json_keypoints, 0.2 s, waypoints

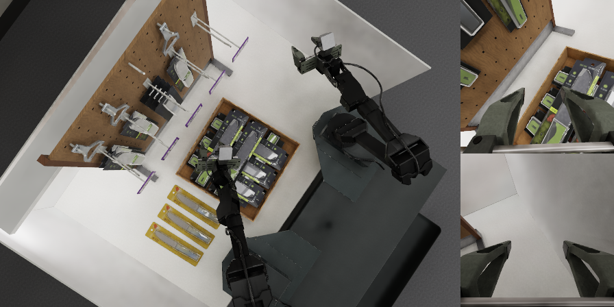R 288 -433 272, 75 -35 -56, -48 -87 -9, 69. L 355 16 202, 64 -46 -61, -73 -61 -30, 53. Camera 251 54 1436, 3 -4 -100, -82 -57 0
{"right": {"points": [197.7, -391.2, 339.6, 308.9, -394.7, 276.3, 266.6, -472.0, 268.2]}, "left": {"points": [278.1, 72.0, 275.4, 327.9, -5.9, 190.7, 381.5, 38.4, 212.9]}}

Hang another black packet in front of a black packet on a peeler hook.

{"right": {"points": [197.7, -391.2, 339.4, 308.9, -394.6, 276.3, 266.6, -472.0, 268.1]}, "left": {"points": [272.9, 53.8, 265.3, 298.8, -24.0, 170.3, 361.7, 11.0, 187.6]}}
